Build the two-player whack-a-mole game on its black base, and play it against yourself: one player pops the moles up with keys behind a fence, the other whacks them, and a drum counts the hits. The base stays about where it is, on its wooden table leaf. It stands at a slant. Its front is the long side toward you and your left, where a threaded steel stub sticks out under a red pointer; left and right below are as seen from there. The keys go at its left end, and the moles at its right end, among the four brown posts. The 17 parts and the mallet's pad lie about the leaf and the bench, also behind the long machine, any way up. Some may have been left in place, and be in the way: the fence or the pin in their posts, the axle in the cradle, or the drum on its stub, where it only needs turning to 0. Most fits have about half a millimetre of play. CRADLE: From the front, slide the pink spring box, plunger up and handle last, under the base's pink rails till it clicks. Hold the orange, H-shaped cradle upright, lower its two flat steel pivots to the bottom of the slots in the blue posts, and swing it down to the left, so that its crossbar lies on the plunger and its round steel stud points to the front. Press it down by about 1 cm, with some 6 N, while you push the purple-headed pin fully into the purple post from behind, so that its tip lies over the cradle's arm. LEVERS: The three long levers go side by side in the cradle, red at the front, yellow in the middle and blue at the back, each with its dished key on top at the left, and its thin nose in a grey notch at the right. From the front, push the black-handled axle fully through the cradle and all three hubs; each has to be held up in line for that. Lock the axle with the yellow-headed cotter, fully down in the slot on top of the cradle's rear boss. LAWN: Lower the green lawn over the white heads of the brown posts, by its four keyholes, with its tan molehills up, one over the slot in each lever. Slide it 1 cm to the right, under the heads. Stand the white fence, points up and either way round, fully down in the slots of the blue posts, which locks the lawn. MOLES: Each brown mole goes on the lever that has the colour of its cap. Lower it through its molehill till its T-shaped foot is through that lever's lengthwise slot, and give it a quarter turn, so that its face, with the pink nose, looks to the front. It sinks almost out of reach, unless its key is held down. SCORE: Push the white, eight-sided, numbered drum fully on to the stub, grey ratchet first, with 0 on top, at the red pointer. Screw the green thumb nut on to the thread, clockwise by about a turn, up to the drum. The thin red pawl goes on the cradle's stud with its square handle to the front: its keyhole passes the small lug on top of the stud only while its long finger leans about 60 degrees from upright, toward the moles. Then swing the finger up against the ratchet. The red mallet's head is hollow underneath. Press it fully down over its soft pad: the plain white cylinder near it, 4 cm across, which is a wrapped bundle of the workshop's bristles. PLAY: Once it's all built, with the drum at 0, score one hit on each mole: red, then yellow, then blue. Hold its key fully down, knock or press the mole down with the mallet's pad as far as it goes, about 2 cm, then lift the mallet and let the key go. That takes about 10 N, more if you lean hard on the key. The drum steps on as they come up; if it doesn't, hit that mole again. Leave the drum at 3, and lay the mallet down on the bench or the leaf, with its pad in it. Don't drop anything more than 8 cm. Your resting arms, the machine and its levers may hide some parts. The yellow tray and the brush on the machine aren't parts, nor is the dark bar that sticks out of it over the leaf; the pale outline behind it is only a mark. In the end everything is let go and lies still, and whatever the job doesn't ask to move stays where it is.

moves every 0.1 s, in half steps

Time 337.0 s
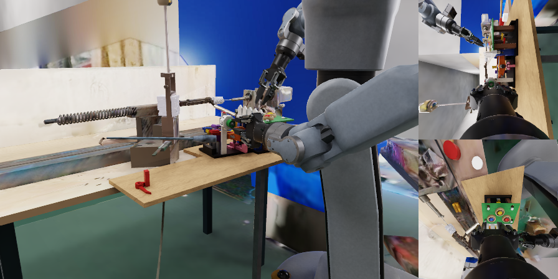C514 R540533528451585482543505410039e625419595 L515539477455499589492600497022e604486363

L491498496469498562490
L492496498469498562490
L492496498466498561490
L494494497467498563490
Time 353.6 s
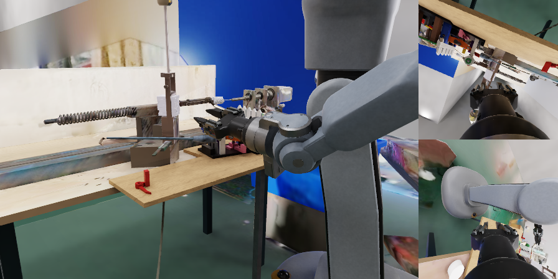C514 R594560518469574441465433435029e662430580 L491530452439494579426541446040e596479353

L444552440494492474500e440470449
L440556438492492470500e433466449
L437558435491490468500e430460451
L434558434491490468500e423456452
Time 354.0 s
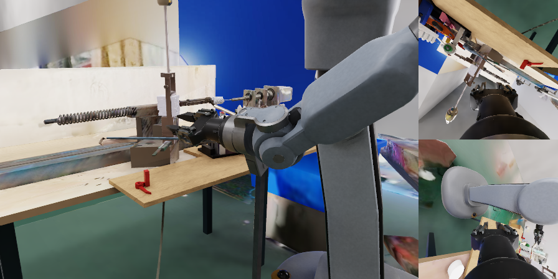C514 R594560518469574441465433435029e662430580 L474533440431504572440553440040e582473343

L435558436490490467500e418450455
L433560437487490466500e414446460
L435558441486492464500e411442466
L439558443486492464500e408438473
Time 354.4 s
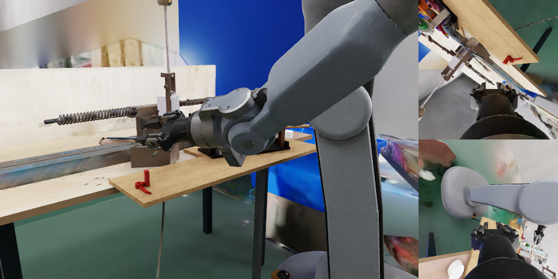C514 R594560518469574441465433435029e662430580 L457537429427521565459562433040e564462336

L441556446486490464500e405434479
L447558450485490462500e402432487
L455554455482492462500e402428495
L460552459482492462500e403426504
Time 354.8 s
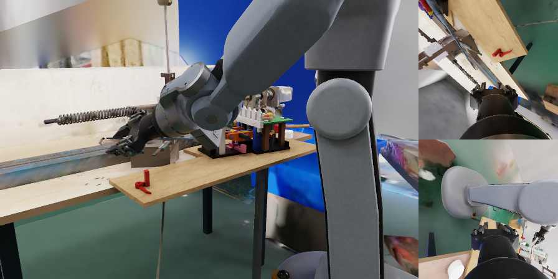C514 R594560518469574441465433435029e662430580 L443542422428542556482565427040e544449334

L467548464482492462500e405426512
L476546467481492463500e407424519
L483540471481494463500e408424528
L491536477481494463500e413424537
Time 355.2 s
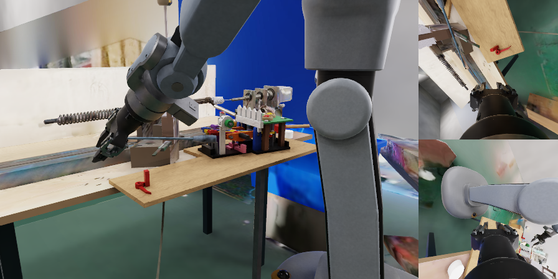C514 R594560518469574441465433435029e662430580 L436546419438564546505561421040e525434338

L499532478479494464500e413422546
L507526484477496465500e421426551
L514522485477496465500e428430556
L520516491480498465500e434432562
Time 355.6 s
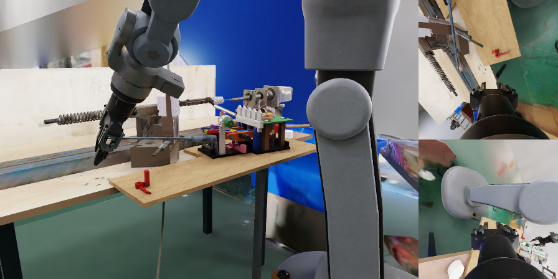C514 R594560518469574441465433435029e662430580 L437547420453582534523548416040e510418348

L525512492479496468500e441436565
L528508493480496470500e445440569
L532504500481498472500e451442570
L535502496481500472500e458448571
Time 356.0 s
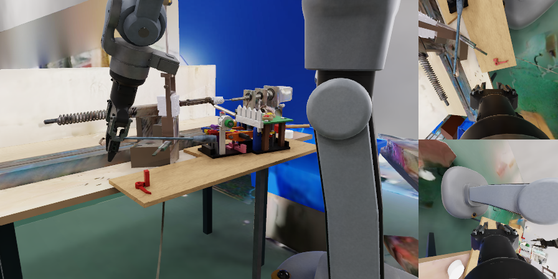C514 R594560518469574441465433435029e662430580 L444547423471593523536533413040e499406362

L537498499482500473500e464452570
L535494500481498476500e469456569
L533492501483500480500e474460566
L534492503486502480500e478466561
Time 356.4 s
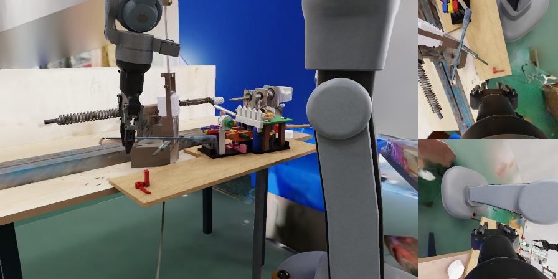C514 R594560518469574441465433435029e662430580 L452544427486598513543518411040e493397375

L534494499486500480500e482470557
L527492498488500484500e485474553
L521492500490502487500e488478546
L517494497491502489500e491484540
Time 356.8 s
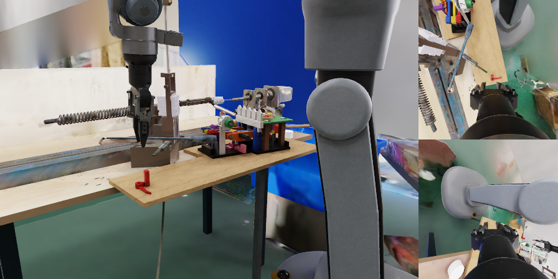C514 R594560518469574441465433435029e662430580 L459542430497600507546508411040e491392385

L513496495492502491500e493488532
L507498492493502492500e494492525
L499500491495502496500e496496516
L491502489e498500508
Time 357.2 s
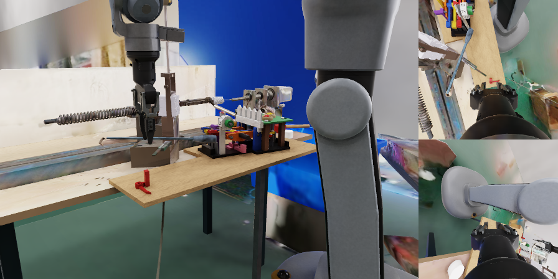C514 R594560518469574441465433435029e662430580 L462541431501600504547504412040e490390389

L490504487
L490504487
L490504487
L488504488
L488504488
L491504489
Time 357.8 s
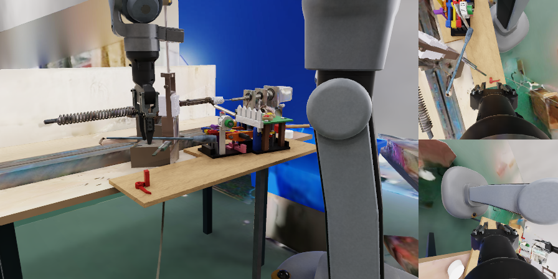C514 R594560518469574441465433435029e662430580 L462541431501600504546503411040e490390389

L494504490
L494502490
L495502491
L495502491
L493502492
L494502494
L496502493
L496502493
L496500493
L496500493
L496502493
L496502493
L496502493
L497522495500500500493
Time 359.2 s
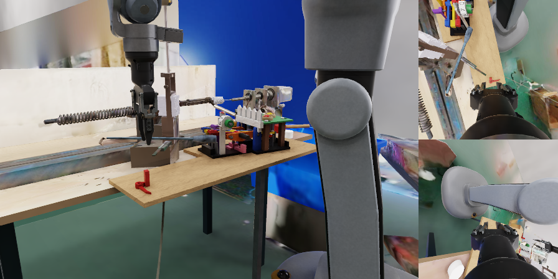C514 R594560518469574441465433435029e662430580 L462542430501600504546503411039e489391389

L496540498500500500493
L500542500497500499494
L496522500
L494518501
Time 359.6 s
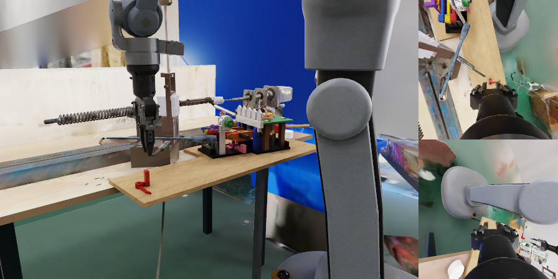C514 R594560518469574441465433435029e662430580 L462548430501600503546502411033e486395392

L493520500
L494520497
L492516498
L493514500
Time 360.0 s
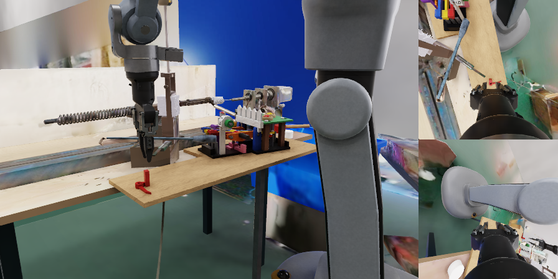C514 R594560518469574441465433435029e662430580 L462552430501600503546502411033e485397393

L495514499
L495516499
L495514499
L495508499
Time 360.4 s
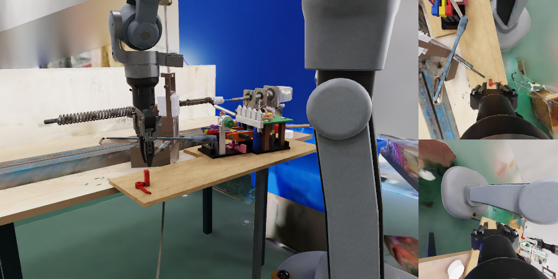C514 R594560518469574441465433435029e662430580 L462554430501600503546502411033e484399394

L493502500
L493500500
L496500500
hold
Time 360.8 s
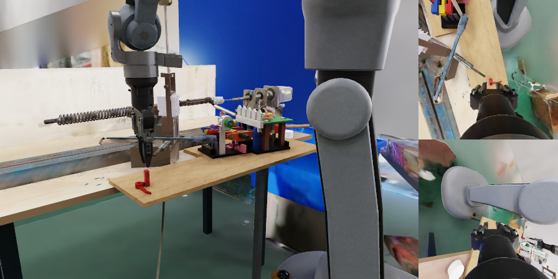C514 R594560518469574441465433435029e662430580 L461554430501600503546502411033e484400394

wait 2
L500512500498502501500
L498520501
L500522500
L497516499
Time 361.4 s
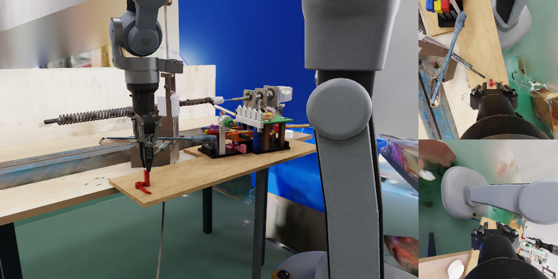C514 R594560518469574441465433435029e662430580 L461558430501600502545502411033e482402396

L497514499
L497510499
L497512499
L497512499
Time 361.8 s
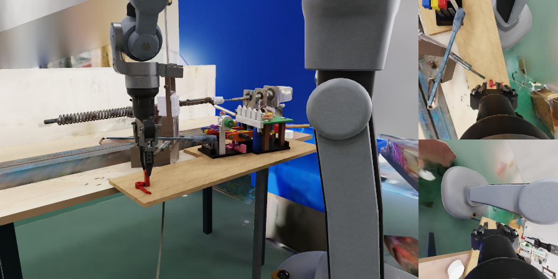C514 R594560518469574441465433435029e662430580 L461560430501600502545502411033e482404396

L497510499
L497506499500502500468
L497502499500502500468
L499500498500500500479
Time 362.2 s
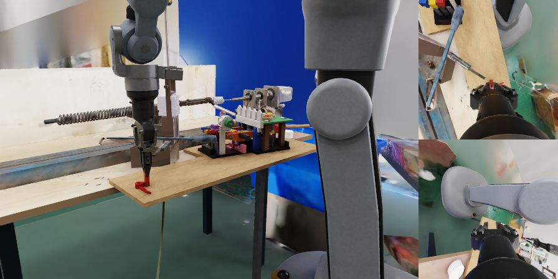C514 R594560518469574441465433435029e663430579 L461561430501600502544502410013e481404397

L499500498500500500488
L499500498500500500488
L499500498500500500488
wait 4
R495498531512502500500 L500490500
R490496562522502501500 L500478500500498500490
R487494542513504502500 L503482501
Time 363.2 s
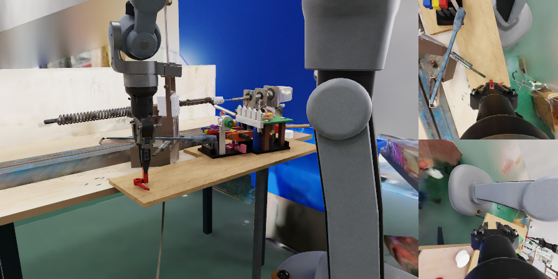C514 R593560525468579447464439430029e669429574 L460559430500600502545502411014e482403396

R490494543514504501540 L504486500
R493494560521504497540 L505484497
R490492562522504499530 L502482499
R486492559522506499511 L529474495508492498490
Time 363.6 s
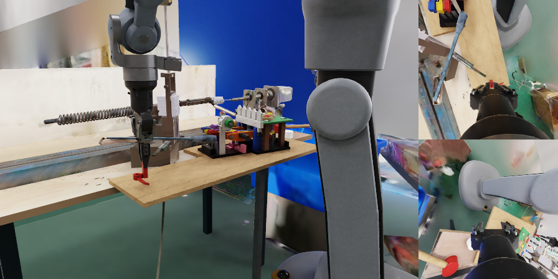C514 R592559537468586460461450423067e674428569 L461555430500600503546503411014e484400393

R488494563523506496500e513490486 L555466491517486493490
R486492555520506498500e504488495 L561468490517486493490
R486494555521506497500 L555462491518486494490
R483496558522506494500 L556454486519484493490
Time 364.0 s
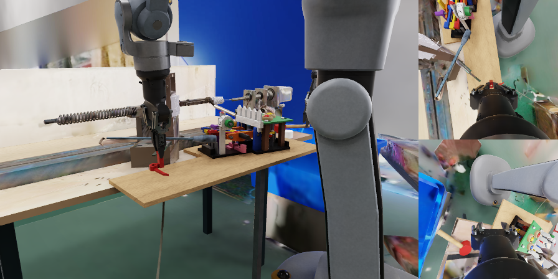C514 R590558550470592476455464418068e676427567 L471548427503599516555511417014e492395379

R480494553520506495500 L553458483519484493490
R475494556521508497500 L538452478516484495490
R473496557520508495500 L526444469514482496490
R474496555520506495500e476500526 L517446469512482497490
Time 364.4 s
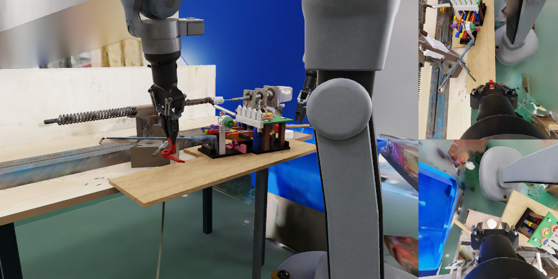C514 R586557562473596492449479417068e674429569 L477538421504596527565518426014e506389364

R473498553520506495500e470498532 L517446469513482499490
R476502551518508494500 L516442468515482498490
R476504554519508496500 L513438462515482498490
R485504534512504497500 L505462476507488500490
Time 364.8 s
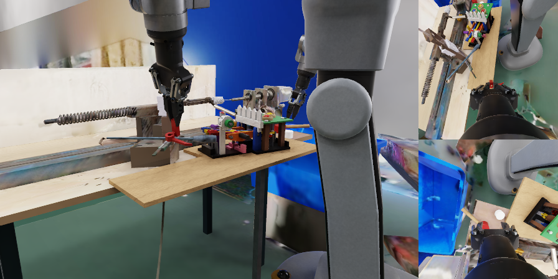C514 R582557572476597506444491418068e668429575 L480527414501593536574524437014e519380360

R490506527509504495500 L506460478506488499490
R487510538513508495500 L509446476512484497490
R482512548516508495500 L503436466513480499490
R490508527509504495500 L504462479507486500490
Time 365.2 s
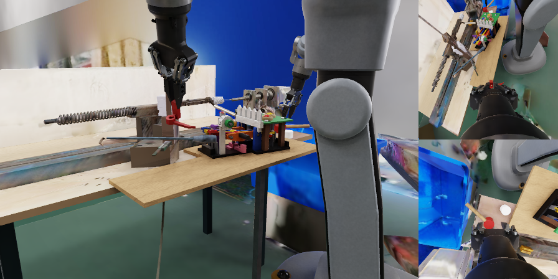C514 R579558579480597515440500420068e662429580 L480516409498590543580527447014e528372362

R493508520505504497500 L507458484509484499490
R493512520506504499500 L515442486514480496490
R494512522508504498500 L511440480511480498490
R497506511 L526446485511478496490e575478493
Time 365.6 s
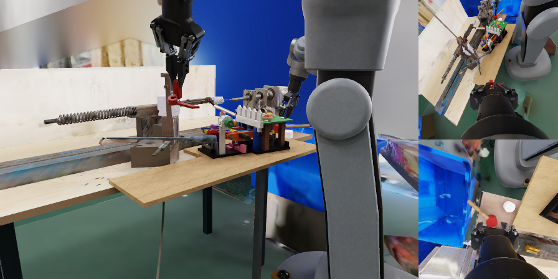C514 R578560583481596520438504422068e657429583 L483505406493586550587530461014e537366364

L542446489515474494490e588482488
L533460497512480497490
L545478497511482496490
L563484498514480492490e574500487
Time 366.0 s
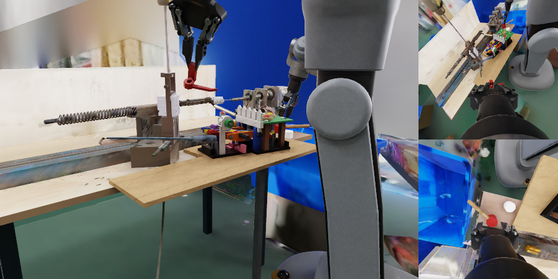C514 R578560583482596520438504422068e657429584 L491498404488582556593529478014e550363364

L567486496514480492490e583506479
L562496499513482495490
L570508496512482493490
L574514496511482491490e565518481
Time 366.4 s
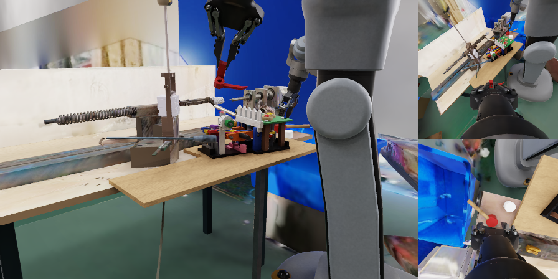C514 R578560583482596520438504422068e657429584 L504498402484578561596526493014e563364361

L547508501508490493490e566526473
L540514502509490495490
L551526496510488494490
L567534496511486491490e545534474
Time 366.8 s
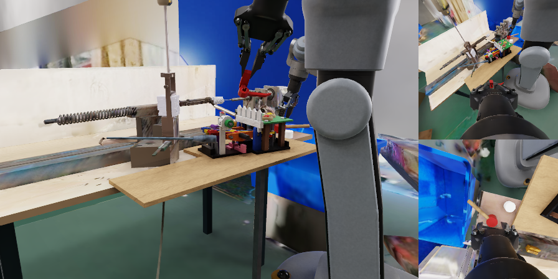C514 R578560583482596520438504422068e657429584 L515503400483575564598521502014e572368357

L542520501509492495490e550534475
L534524503509492495490
L545538497508488493490
L555546496509486492490e534544471
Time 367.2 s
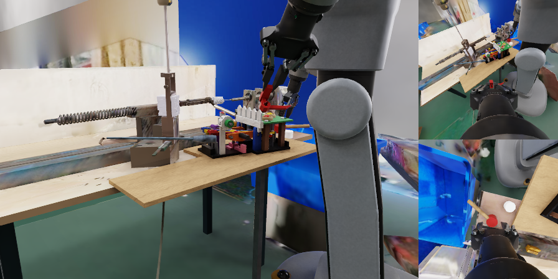C514 R578560583482596520438504422068e657429584 L524509400481572567598516510014e578375352

L534528499507492496490e542540478
L526534501508490493490
L535548500509488492490
L547560501510486489490e519558466
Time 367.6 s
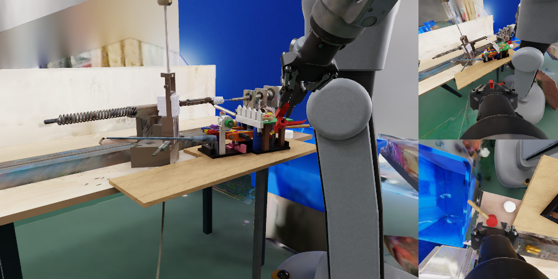C514 R578560583482596520438504422068e657429584 L532518400480569570598511518014e582383346

L528536500506490494490e531544482
L516540507506490494490
L517556513511486491490
L524568518513484490490
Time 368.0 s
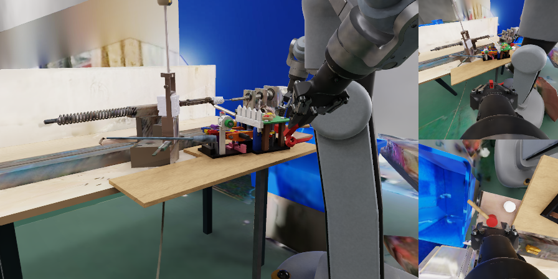C514 R578560583482596520438504422068e657429584 L536528401477565572596504527014e584394341

L514542508508490493490e519554482
L503540517510490494490e521560481
L489552529513482495490
L494560538516482491490
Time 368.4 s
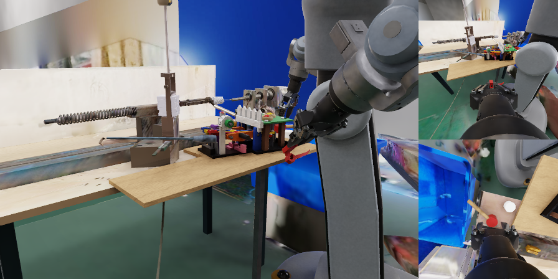C514 R578560583482596520438504422068e657429584 L537537406472560575593497537014e585408336

L485548546517484493490
L474540550518484494490e505586485
L471536554519484493490e518588492
L466526557520486495490
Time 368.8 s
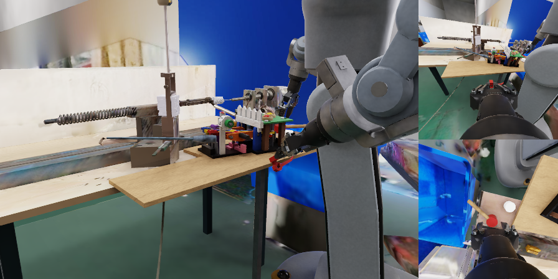C514 R578560583482596520438504422068e657429584 L532545416466552579588487546014e584424333

L464518561519488496490
L464514565519488496490e517580506
L478508541512492497490e531556510
L478502541513492499490
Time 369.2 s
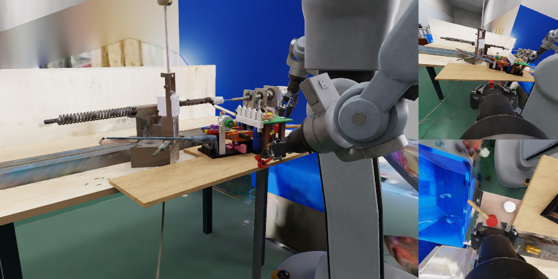C514 R578560583482596520438504422068e657429584 L526548426461543581584479551014e587438333

L471502554518492499490
L466500569522490499490
L478500541513494499490e530556520
L483498542513496499490e538556526
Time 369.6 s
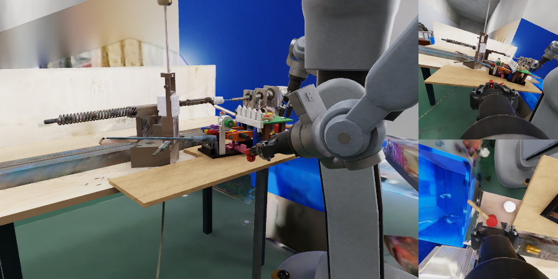C514 R578560583482596520438504422068e657429584 L521548436458534584581472552014e590450336

L475496556518494499490
L470494571522492499490
L482498545515496498490e531556533
L488498546515496498490e540558541
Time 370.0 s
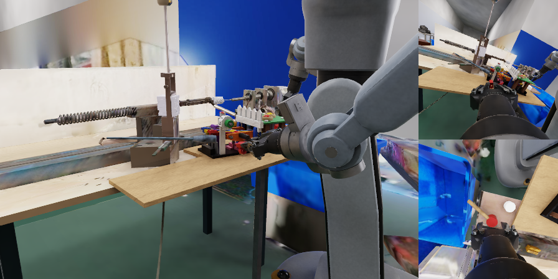C514 R578560583482596520438504422068e657429584 L517547447455524586579466551014e594461341

L482496557520494498490
L482492573524496498490
L489498545513498499490e534554550
L494500541513498499490e544552560
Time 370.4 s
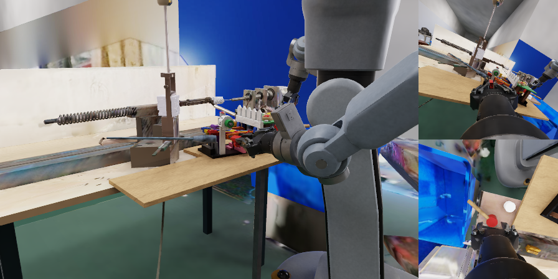C514 R578560583482596520438504422068e657429584 L515546459453513587577458548014e600475352

L492500542515496498490
L491500544515496498490
L498502536512498497490e526540552
L499502526509500499490e530532552
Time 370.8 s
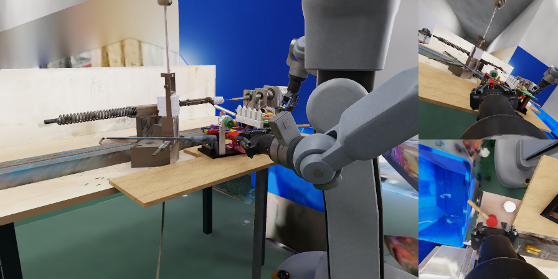C514 R578560583482596520438504422068e657429584 L515546467452505587576452545014e605483361

L495502519507498500490
L496504516504498500490
L500502516506498499490
L502502515506500499490e511514526
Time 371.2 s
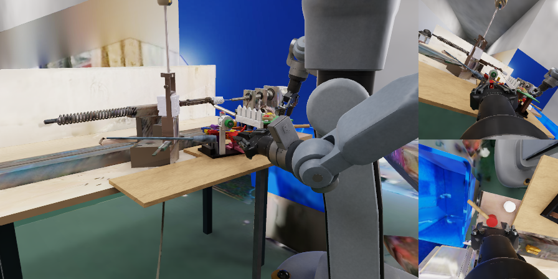C514 R578560583482596520438504422068e657429584 L514547470451502587575450543014e607486366

L502502515506500499490e512514528
L498504513
L499504510504498500490
L500500507
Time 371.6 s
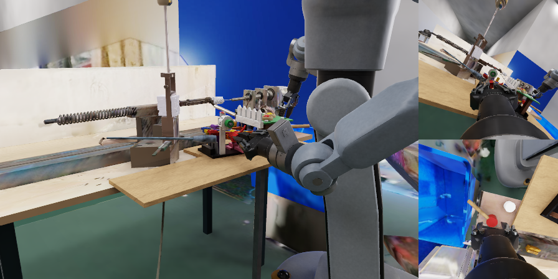C514 R578560583482596520438504422068e657429584 L514548472450500587575449543014e608489370

L502500503
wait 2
L500498507
L501496513497500499490
L499496514
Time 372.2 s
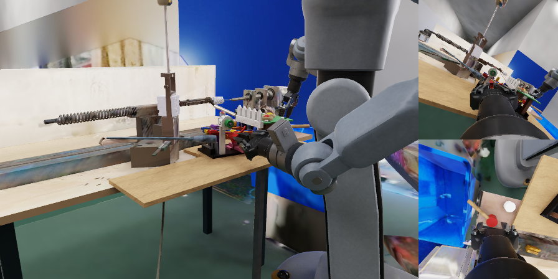C514 R578560583482596520438504422068e657429584 L514548473450501587574449543014e608489371

L497494511
L497498506
L498498504
hold
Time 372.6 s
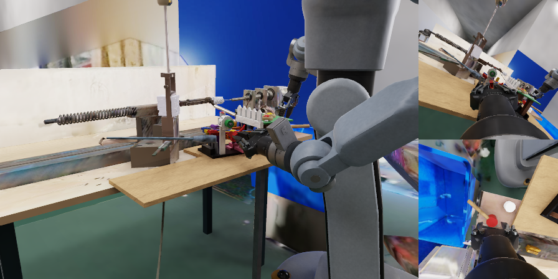C514 R578560583482596520438504422068e657429584 L514548474450501587574449543014e608489371

hold
L499498505
L498498508
L496498509
L496498509
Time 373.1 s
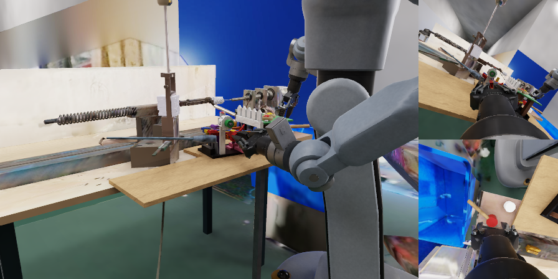C514 R578560583482596520438504422068e657429584 L514548475450501587574449543014e608490371

L494498510
L494498513
L495498515
L494498513
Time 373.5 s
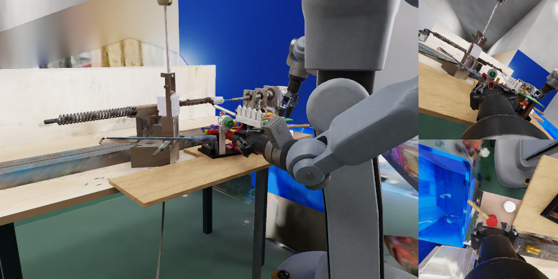C514 R578560583482596520438504422068e657429584 L512548477450501587574449543014e607491372

L494498513
L494498513
L496498509
L499498505
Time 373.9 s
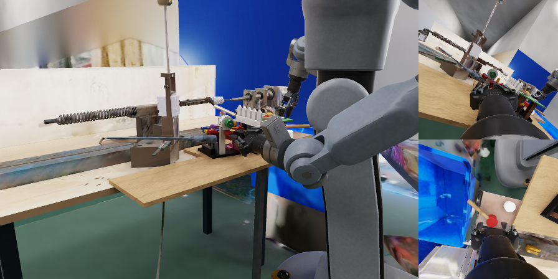C514 R578560583482596520438504422068e657429584 L512548479450501587574449543014e607492373

L500498504
L499498505
L499498505
L500498504
L500498504
L499498505
L499498505
L500498504
L500498504
L499498505
L499498505
L498500504508500486490
L495500503516500472490
L494502501519500468490
L494502501519500468490
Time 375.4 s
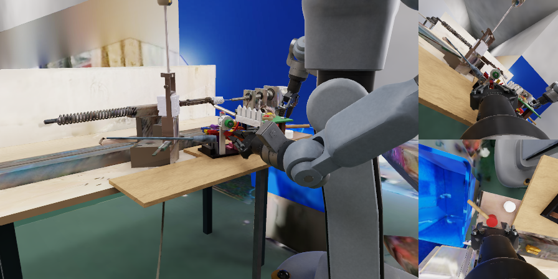C514 R578560583482596520438504422068e657429584 L511549478450501586562431537014e606492373

L495502503519500468490
L495502503519502468490
L496502500519502468490
L496502500517500469490e504506514
